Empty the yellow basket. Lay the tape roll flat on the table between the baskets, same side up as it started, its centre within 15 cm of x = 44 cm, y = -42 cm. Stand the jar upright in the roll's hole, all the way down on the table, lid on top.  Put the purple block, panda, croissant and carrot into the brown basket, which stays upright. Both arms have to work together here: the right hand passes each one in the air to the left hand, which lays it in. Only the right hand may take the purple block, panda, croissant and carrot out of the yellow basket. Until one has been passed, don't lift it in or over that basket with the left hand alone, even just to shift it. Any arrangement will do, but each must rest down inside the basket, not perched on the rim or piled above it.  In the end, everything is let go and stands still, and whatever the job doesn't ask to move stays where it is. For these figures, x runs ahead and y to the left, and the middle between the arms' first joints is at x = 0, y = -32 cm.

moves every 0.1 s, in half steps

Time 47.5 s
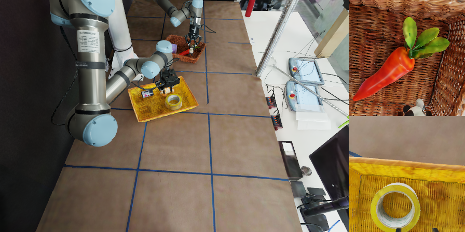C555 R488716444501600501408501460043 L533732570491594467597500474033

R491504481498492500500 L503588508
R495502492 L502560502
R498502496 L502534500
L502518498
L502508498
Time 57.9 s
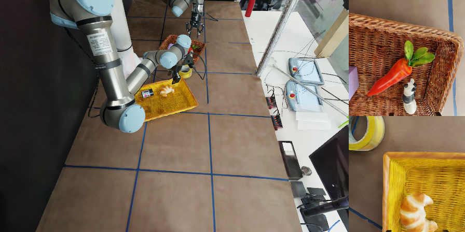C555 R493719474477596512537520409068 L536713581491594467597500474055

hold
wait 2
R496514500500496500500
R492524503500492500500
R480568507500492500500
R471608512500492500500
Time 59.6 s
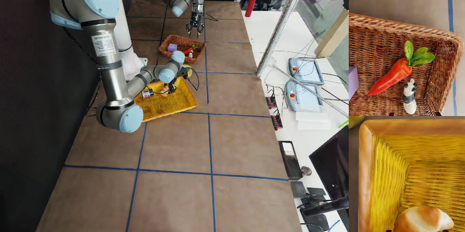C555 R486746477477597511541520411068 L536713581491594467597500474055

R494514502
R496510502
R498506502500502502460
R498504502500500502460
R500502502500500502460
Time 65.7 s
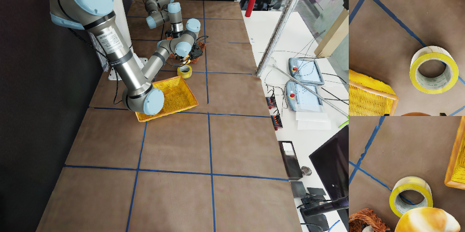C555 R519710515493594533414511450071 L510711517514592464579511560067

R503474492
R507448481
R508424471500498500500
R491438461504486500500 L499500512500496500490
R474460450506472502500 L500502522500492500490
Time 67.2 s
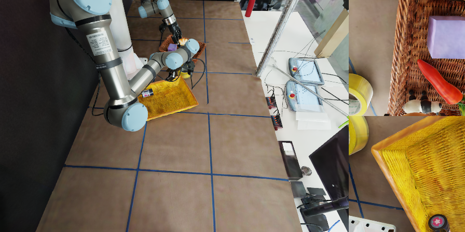C555 R485716478453586522498524403062 L511718570541591487524503597067

R398548401519414509500 L503550710505424488490
R424536425513436507500 L503570680505434490490
R452522453508460505500 L501604628503454492490
R474512472504478504500 L500632584502470494490
R487506485502488502500 L502640548502484496490
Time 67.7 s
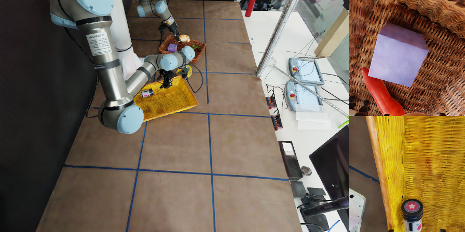C555 R474721467445583511528531409062 L512730594547588503494500600066

R495504492 L500638526500492498490
R498502496 L501606514
L501576508
L500546504
L500524502
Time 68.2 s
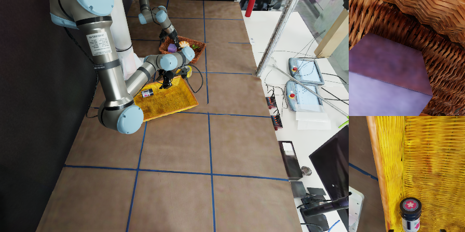C555 R473722467444582510530531410062 L512745597547588504491500600066

L500512502
L500506502
hold
hold
hold
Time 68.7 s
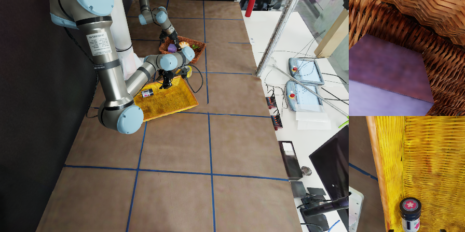C555 R473722467444582510530531410062 L512746597547588504491500600066

hold
hold
R494510502500498500500 L498498500502500500521
R486520503500496500500 L498498500502500500522
R463558509 L498498500500500500522
R441592512 L498496498500500500522
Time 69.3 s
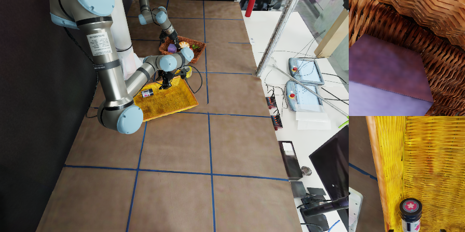C555 R472724467444583509531531410062 L512746597547588505491500600073

R431606515 L496490498500500500522
R427610517 L494484498500500500507
R439592515 L480454503
R451574512 L467424508
R462556507 L449384514
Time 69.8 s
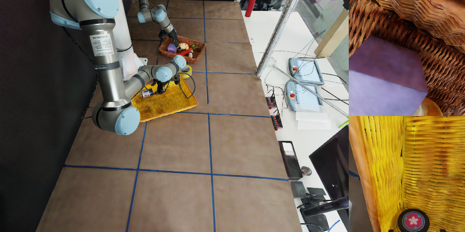C555 R462739470444583509531531410062 L510741597547588505491500600087

R468546506 L437354519
R474538504 L433346521
R478534504 L433346521
R484526503 L447378518
R488520503 L461410513
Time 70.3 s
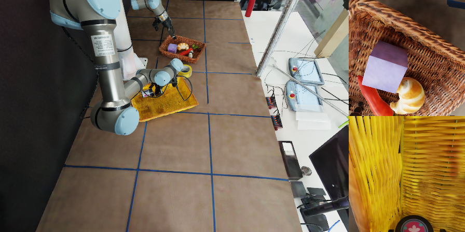C555 R459744471444583509531531410062 L500720600547588505491500600087

R492514503 L477444508
R494508500 L488470505
R498504500500500500460 L494486502
R498502498500500500460 L498494502
R500502498500500500460
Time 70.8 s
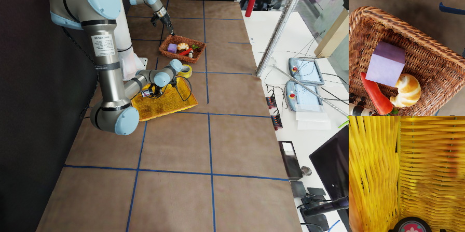C555 R458745471444583509531531410056 L498714600547588505491500600087

hold
R500502498500500500460
R500502498500500500460
R500502498500500500460
hold
R500492498
R500482498
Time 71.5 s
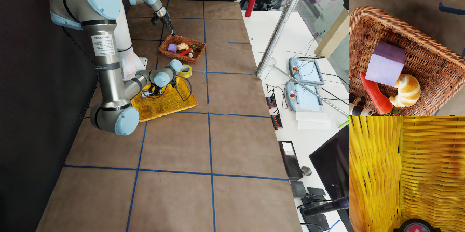C555 R458745471444583509531531410050 L498714600547588505491500600087

R500440498
R500396500
R504350502
R504316504500500496490
R528316524503504480490
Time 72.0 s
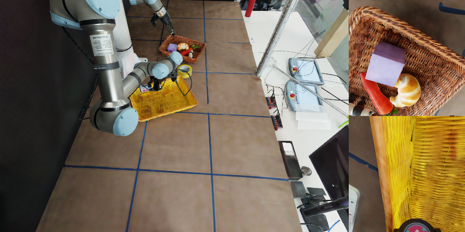C555 R458730471445583509531531410050 L498714600547588504491500600087

R549328544503508464490
R586374576507514437490
R616414602510520415490
R639448622511524399490
R653468639514526389490
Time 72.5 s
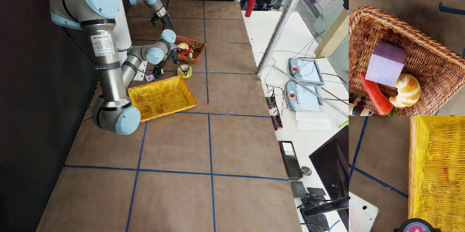C555 R471713482476596513534521408050 L498715600547588505491500600087

R661478647516528385490
R666480650517530382490
R666480652517530380490
R664482650517530380490
R661482649515528381490
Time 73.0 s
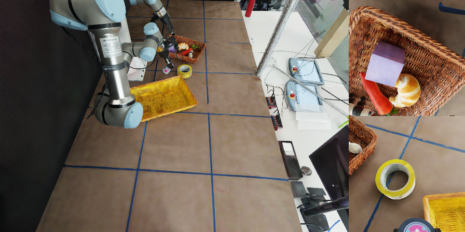C555 R496712503538590519530508405049 L498715600547588505491500600087

R659480647515528381490
R640482632514526393490
R623484615511524405490
R586514584509518431490
R556544556505512454490
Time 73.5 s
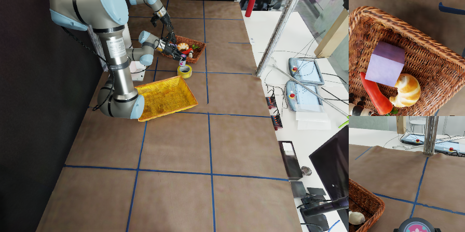C555 R517711522580557517520501402049 L498715600547588505491500600087

R532554532504506474490
R515556517501502486490
R509540509502502494490
R504526504
R502514504
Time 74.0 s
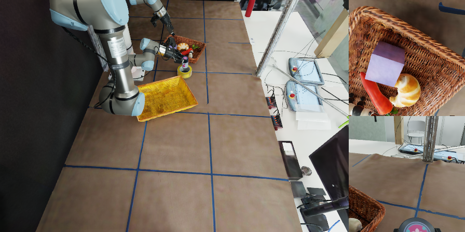C555 R520718525585550515518500402049 L498715600547588505491500600087

R500506502
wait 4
R500502502
R500506500
R500526500
R500544500
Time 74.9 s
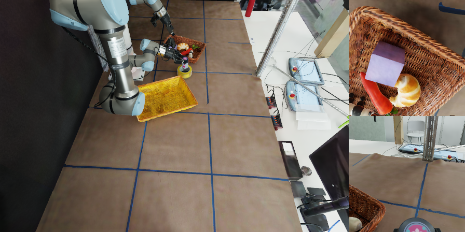C555 R520720525585550515517500401049 L498715600547588505491500600087

R502566500
R502580500
R502578500
R500574500
R500554500
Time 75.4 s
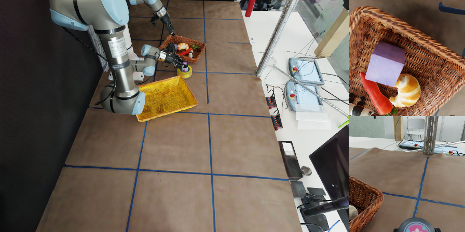C555 R520730525585550515517500401049 L498715600547588505491500600087

R500538498
R500522498
R500512498
R500506500
hold
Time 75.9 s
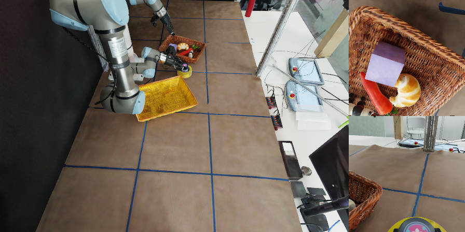C555 R520734525585550515517500401049 L498715600547588505491500600087

hold
hold
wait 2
R500498500500498500524
R498498498500498500524
R498498498500500500524
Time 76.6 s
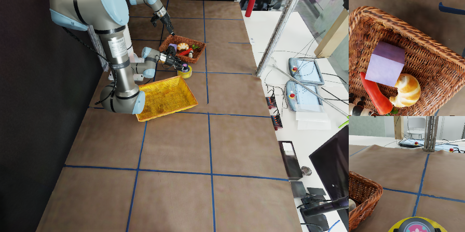C555 R520734525585550515518500402052 L498715600547588505491500600087

R498498498500500500524
R494492496500500500519
R490484497
R473454494
R459428491
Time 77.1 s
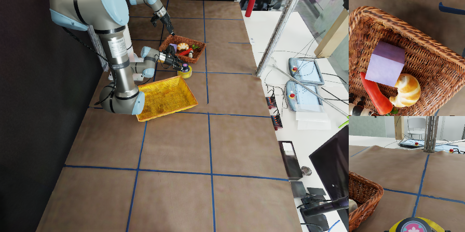C555 R519732525585550516518500402073 L498714600547588505491500600087

R454414473500500500515
R453406457500500500515
R462406419500500500515
R470408386500500500515
R476414367
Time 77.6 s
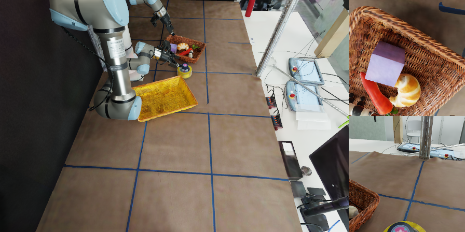C555 R512718516585550516518501402088 L498714600547588505491500600087

R482420359
R487438385
R492454412
R496470444
R500482468
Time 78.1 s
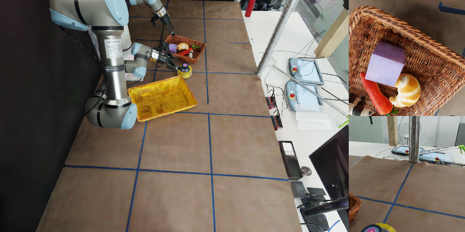C555 R510709501585550516518501402088 L498714600547588505491500600087

R501490484
R501496492
R502498496
hold
hold
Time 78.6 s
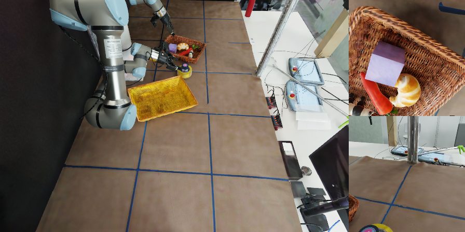C555 R510708499585550516518501402088 L498714600547588505491500600087

hold
hold
hold
hold
hold
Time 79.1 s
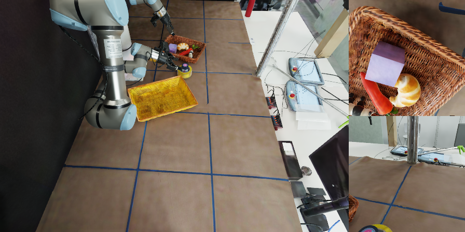C555 R510708499585550516518501402088 L498714600547588505491500600087

hold
hold
hold
hold
hold
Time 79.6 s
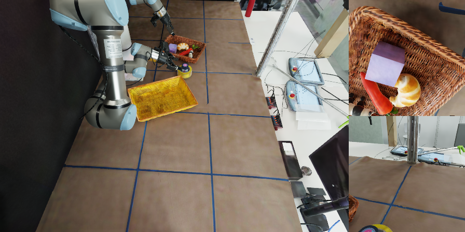C555 R510708499585550516518501402088 L498714600547588505491500600087

done
